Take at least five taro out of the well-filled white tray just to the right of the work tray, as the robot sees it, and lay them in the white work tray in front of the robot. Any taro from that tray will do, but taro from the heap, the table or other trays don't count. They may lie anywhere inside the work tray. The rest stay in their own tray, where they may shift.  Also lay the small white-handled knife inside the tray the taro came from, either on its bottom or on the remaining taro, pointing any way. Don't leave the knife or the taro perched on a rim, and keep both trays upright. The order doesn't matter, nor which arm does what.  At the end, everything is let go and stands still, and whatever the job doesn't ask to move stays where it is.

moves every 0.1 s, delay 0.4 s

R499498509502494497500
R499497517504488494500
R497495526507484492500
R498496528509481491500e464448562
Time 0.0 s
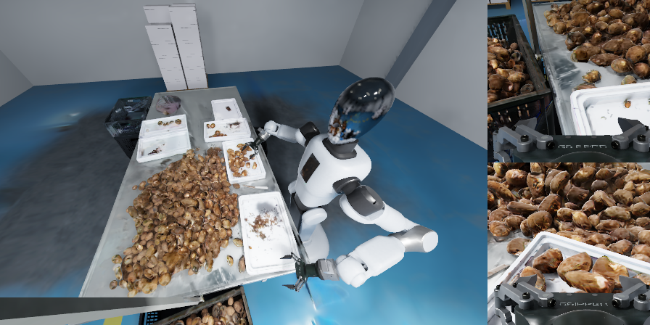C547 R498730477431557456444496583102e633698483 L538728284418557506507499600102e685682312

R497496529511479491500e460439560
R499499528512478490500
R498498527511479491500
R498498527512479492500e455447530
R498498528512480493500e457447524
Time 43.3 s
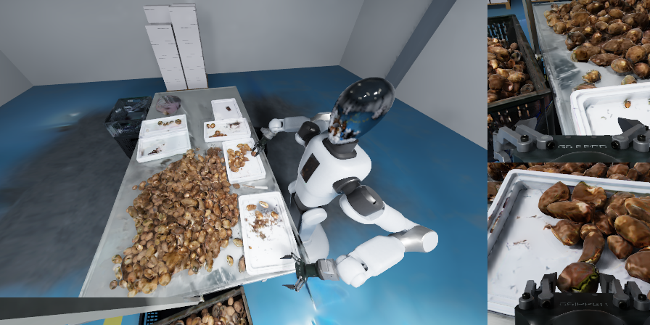C547 R517741491444579475460500592053e646661497 L538728284418557506507499600102e685682312

R506495431499476501490e469485525
R507495431500475501490
R506495432500474502490
R507495431499473502490
R506494431499472502490
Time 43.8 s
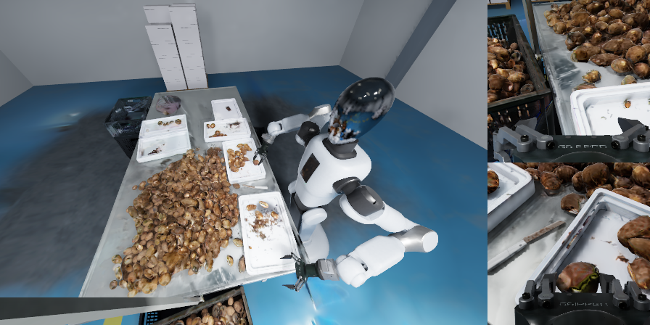C547 R521738459457579457429500571053e638652505 L538728284418557506507499600102e685682312

R506494431499472502490
R507494431499473502490
R508495432499473502490
R509495433500472502490
R508497435501473501490
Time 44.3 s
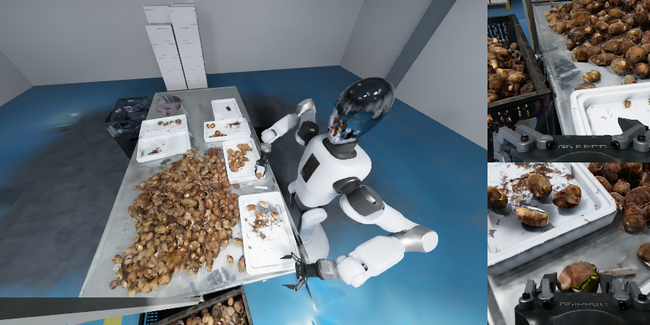C547 R526738425480579442406500533053e609648517 L538728284418557506507499600102e685682312

R508497436500474501490
R507497435500475502490
R506497433499476502490
R507497431498478502490
R507497432499479501490
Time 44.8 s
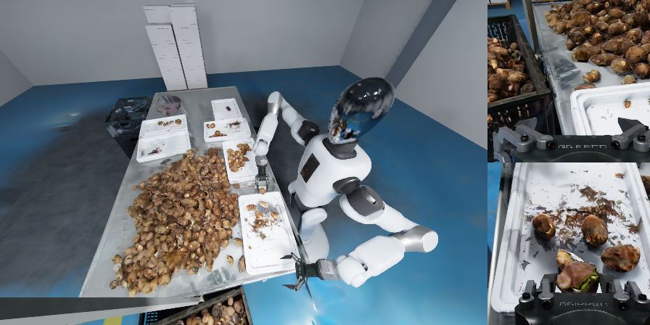C547 R531737392508578438401500488053e553635513 L538728284418557506507499600102e685682312

R507501435499482501490
R504505437498484501490
R504518456498489500490
R500528470498493501490
R500530485
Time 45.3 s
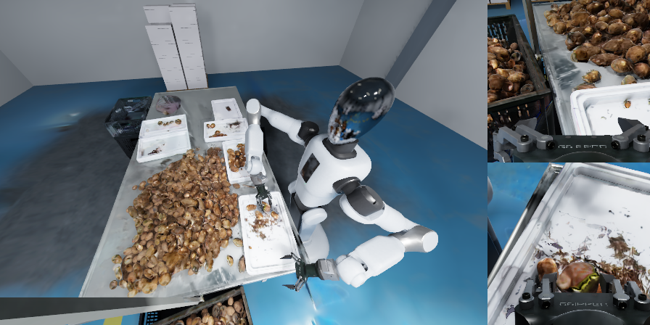C547 R536738361530579446413499451053e514631480 L538728284418557506507499600102e685682312

R500527492e494509479
R499520496e496502484
R499514497
R499504496499500500522
R500499496499500500522
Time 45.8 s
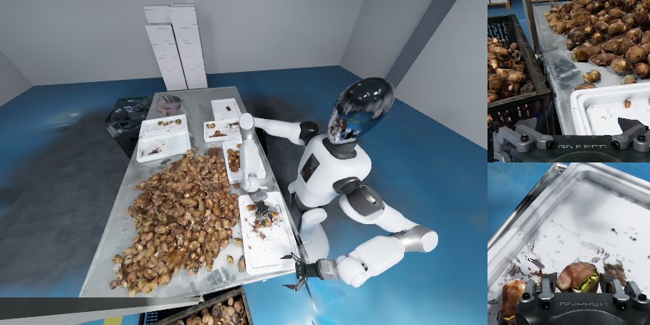C547 R538750345537579450421498439053e504639458 L538728284418557506507499600102e685682312

R500496496499500500519
R500496496499500500506
R500496496
R500495496
R500496496
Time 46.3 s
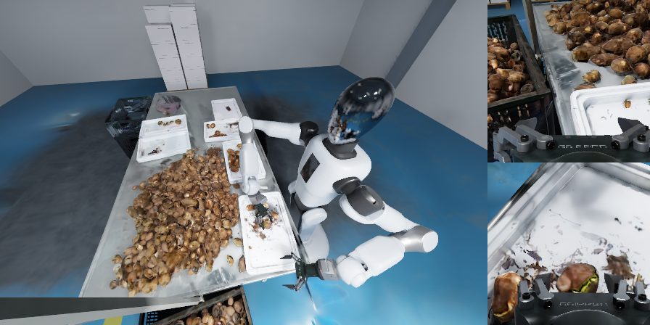C547 R538756345537579451421499439070e503640454 L538728284418557506507499600102e685682312

R500497497
R500498498
hold
hold
hold
hold
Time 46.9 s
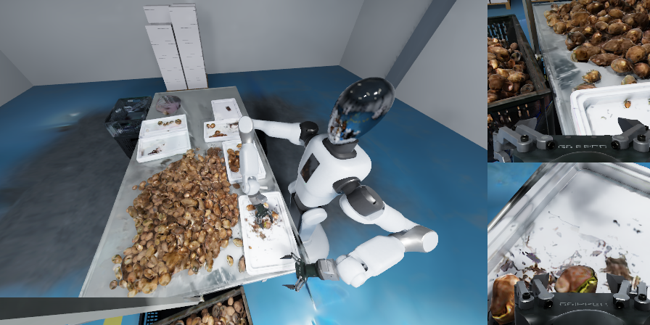C547 R538755344537579450421498439073e503639454 L538728284418557506507499600102e685682312

R495488508
R489476515
R482468529502496502500
R482466540504491504500
R484477552507487508493
R490489559509485510493
R496497562509483510489
R497500562509481511492
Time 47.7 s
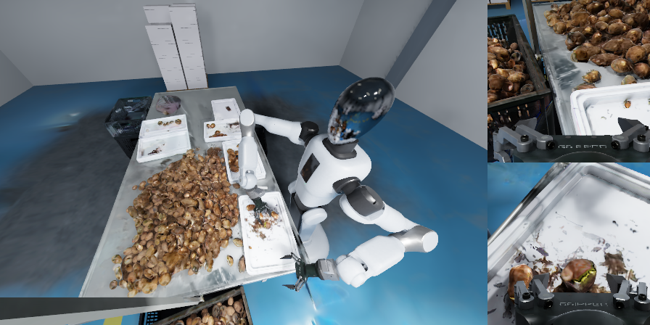C547 R534745352538580453424499435073e505631460 L538728284418557506507499600102e685682312

R497501561508481512489
R498501559508481512492
R500501561507481512488
R500501562506481512492e523488532
R501501561504484511491e528493540
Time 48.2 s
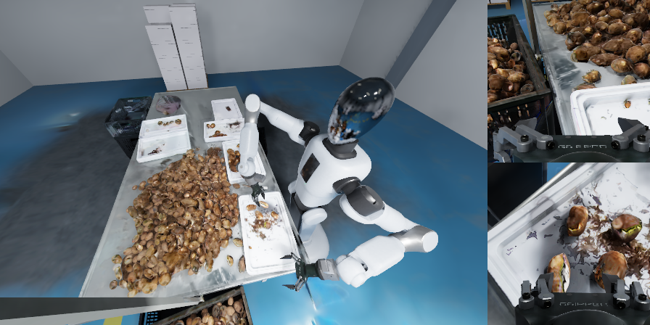C547 R529741382532592477448497415060e512615469 L538728284418557506507499600102e685682312

R502502558502486510494
R503501547502490507500
R504501536501494504500
R502501520501497502500
R503501507
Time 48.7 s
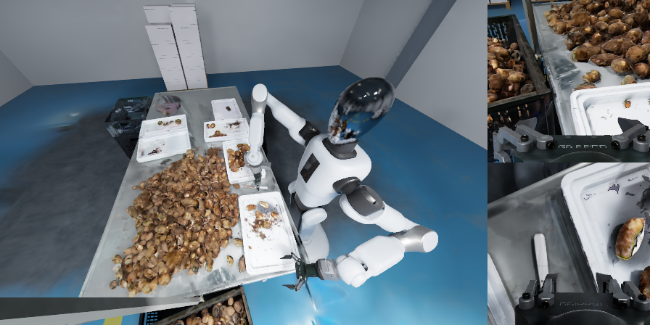C547 R527742413514599495480498402045e523607482 L538728284418557506507499600102e685682312

Re501504503
Re501504504
hold
hold
hold
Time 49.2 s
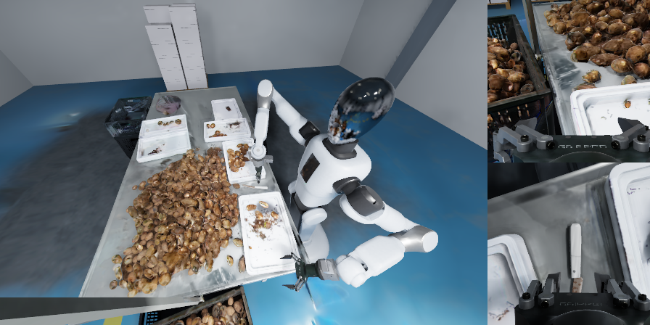C547 R527742425509600497488498401043e532606492 L538728284418557506507499600102e685682312

R501511500
R502522498
R503531499500499499500
R502535499
R503534501
R503531501
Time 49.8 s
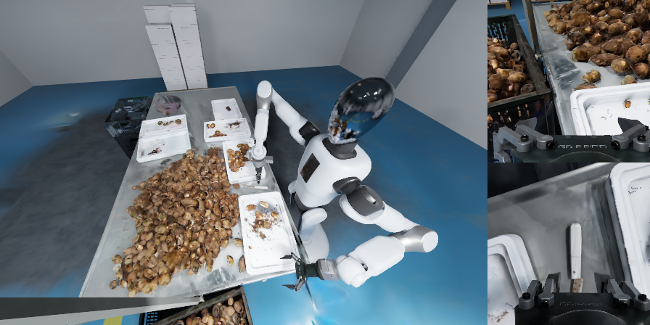C547 R528745424509600497488498401043e530608491 L538728284418557506507499600102e685682312

R502522500
R500516500
R498508500500500500460e497509500
R498503500500500500460e500506503
R499501500500500500469
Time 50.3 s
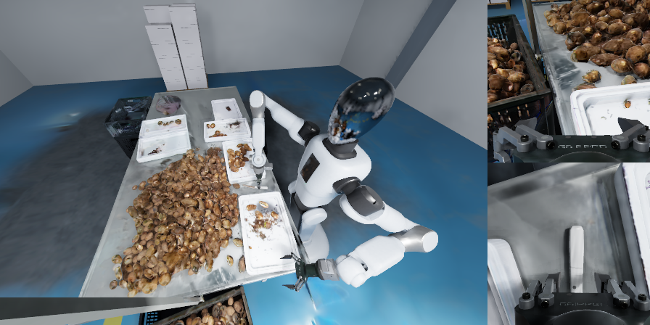C547 R529761424510599497489498401043e521617486 L538728284418557506507499600102e685682312

R499501500500500500484
R499501501500500500484
R499501501500500500484
hold
hold
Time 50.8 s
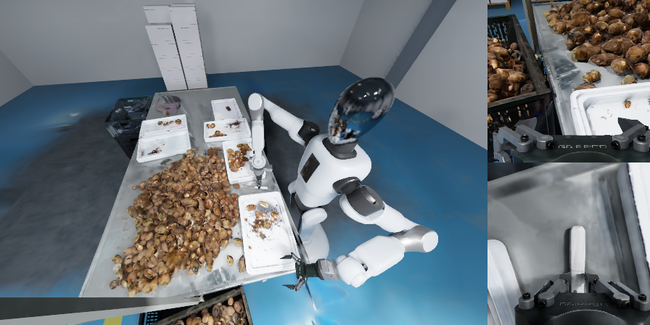C547 R530763424510599497490498401018e520619485 L538728284418557506507499600102e685682312

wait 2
R504485500
R510469499
R516452501500509500490
R518444505500517500490
R507458518499522501490
R498474530499525501490e572515558
R493489538499528500490e574534555
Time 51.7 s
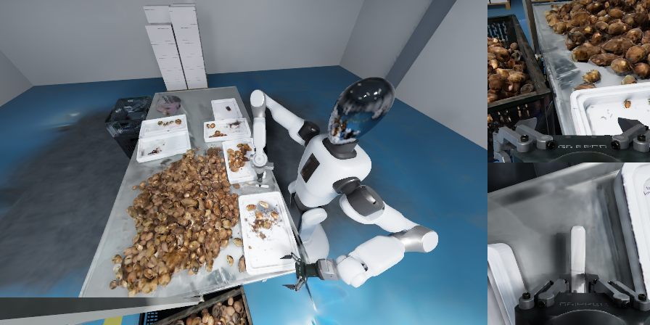C547 R532756424510599498487499401018e525617490 L538728284418557506507499600102e685682312

R490496535498528500490
R487499536499528500490
R485500534499528501490
R484499537499529501490
R484499547501529500490e514444488
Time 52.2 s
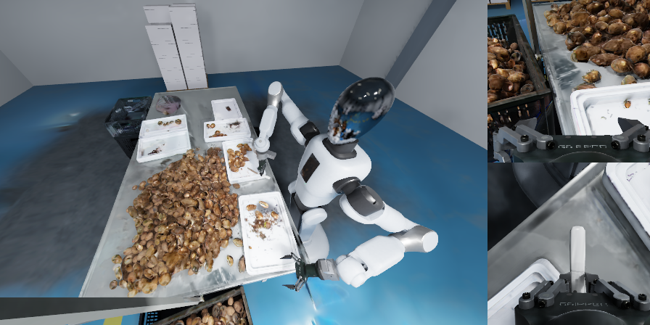C547 R533741438508599494447499415018e555617512 L538728284418557506507499600102e685682312

R484502552503527500490
R485504549502525500490
R489518539501519500490
R491531530501513500490
R498536514500506499490
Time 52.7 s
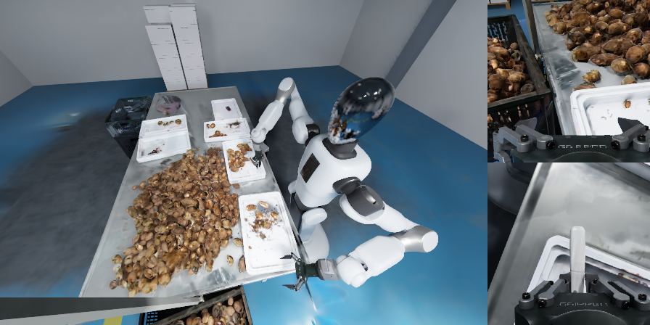C547 R527741456504599489413498450018e572613516 L538728284418557506507499600102e685682312

R500533506
R501525500
R500518499
R499509499
R499503499
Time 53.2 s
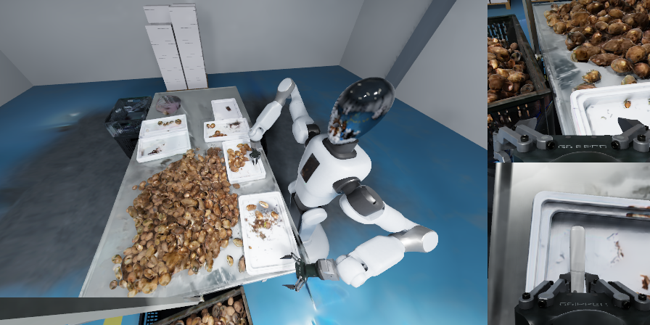C547 R522753470502599490404499472018e573614517 L538728284418557506507499600102e685682312

R498500500
hold
hold
hold
R499499500500500500520
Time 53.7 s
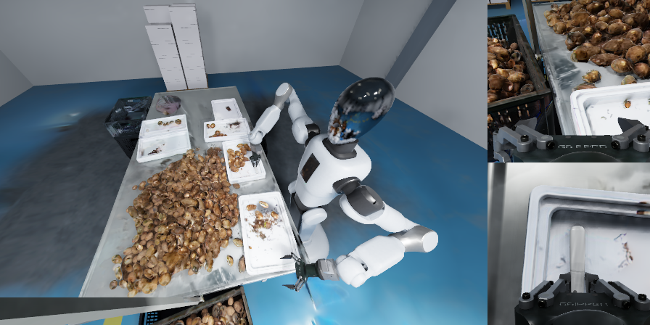C547 R522759470502599489404499472018e572622519 L538728284418557506507499600102e685682312

R499499500500500500520
R500500500500500500517
R500500500500500500505
hold
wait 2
R500482502
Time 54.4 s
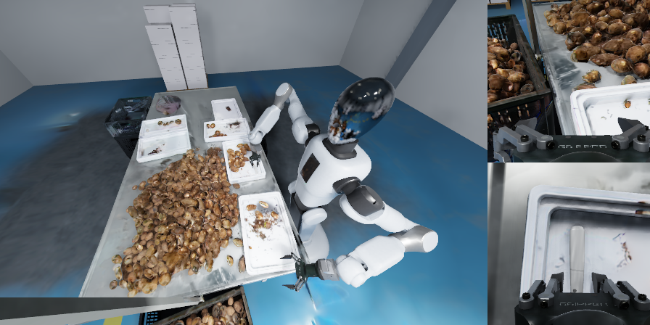C547 R522759470502599489404499472036e572620518 L538728284418557506507499600102e685682312

R499464504
R497446506496500499513
R500438505491500497513
R497448509492500499520
R496462510495500500514
R499481505498501499509
R498494504
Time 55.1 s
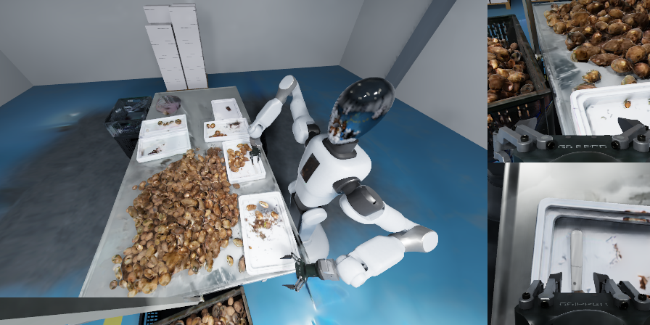C547 R523743470505598483404500473043e575608515 L538728284418557506507499600102e685682312

hold
hold
hold
hold
hold
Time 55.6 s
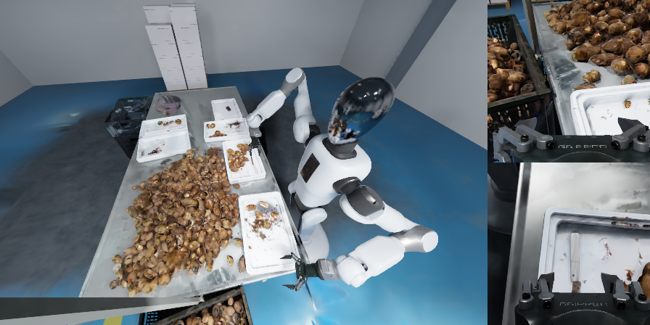C547 R522730472505597477404499473060e581597510 L538728284418557506507499600102e685682312

hold
hold
hold
hold
hold
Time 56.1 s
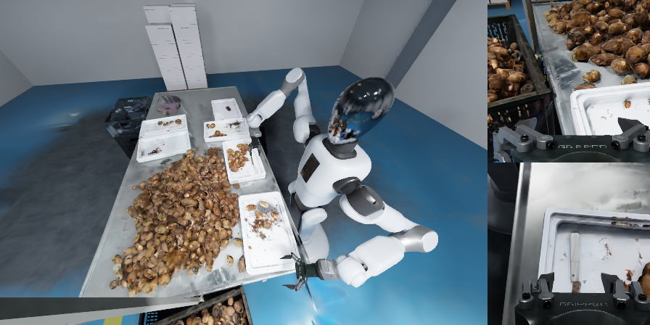C547 R522730472505597477404499473060e581597510 L538728284418557506507499600102e685682312

hold
hold
hold
hold
hold
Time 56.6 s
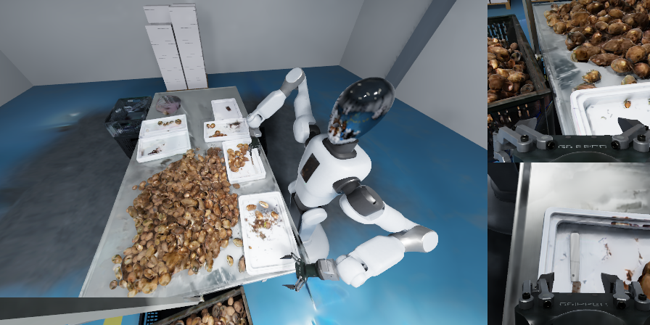C547 R522730472505597477404499473060e581597510 L538728284418557506507499600102e685682312

done
